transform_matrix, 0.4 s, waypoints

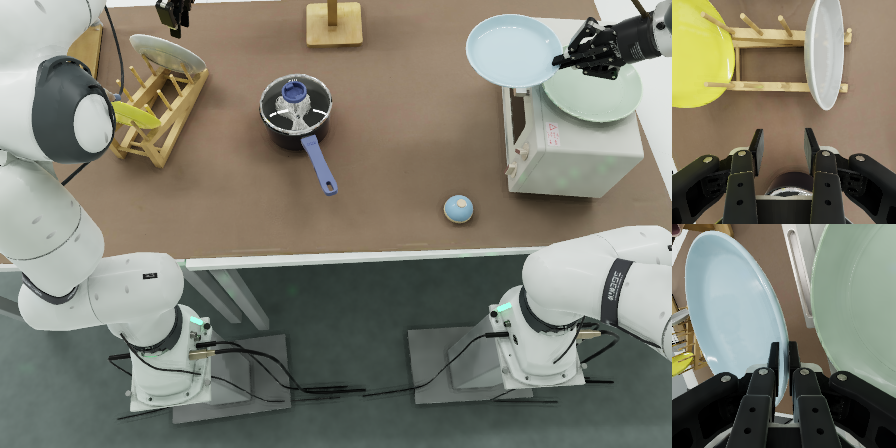R 397 -423 286, 35 58 -74, -34 -65 -68, 10. L 566 332 256, -12 24 -96, 94 -28 -19, 40. Camera -234 23 988, 41 0 -91, -4 -100 -2
right matrix: 0.872 -0.344 0.348 0.397 -0.489 -0.651 0.581 -0.423 0.026 -0.677 -0.736 0.286; gripper: 0.010
left matrix: 0.318 0.940 -0.122 0.566 0.929 -0.283 0.240 0.332 0.191 -0.189 -0.963 0.256; gripper: 0.040

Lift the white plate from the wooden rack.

right matrix: 0.728 -0.518 0.449 0.347 -0.686 -0.546 0.481 -0.555 -0.004 -0.659 -0.753 0.281; gripper: 0.000
left matrix: 0.178 0.923 -0.342 0.623 0.931 -0.046 0.361 0.379 0.318 -0.383 -0.868 0.223
